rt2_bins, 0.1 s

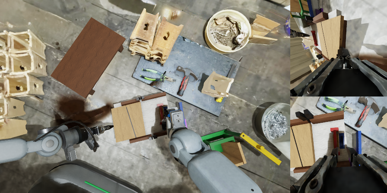R 445 -150 159, 21 15 -97, 54 -84 -1, 28. L 294 82 124, 43 -56 -71, -43 56 -71, 0. Camera 423 -39 1003, 8 4 -100, 41 -91 0

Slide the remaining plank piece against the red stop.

0 126 107 124 133 125 126 182 132 122 128 128 128 128 255
